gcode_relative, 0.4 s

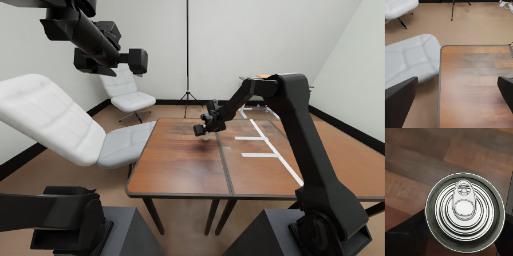R 510 -61 54, 57 20 -80, 34 -94 1, 48. L 354 247 408, 78 -1 -63, -1 -100 0, 86. Camera -67 26 491, 81 0 -58, 1 -100 1

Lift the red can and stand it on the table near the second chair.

T1 G91 G1 X-0.5 Y-0.3 Z36.5 A0.0 B0.0 C0.0 S35.5
T2 G91 G1 X0.0 Y0.0 Z0.0 A0.0 B0.0 C0.0 S86.0
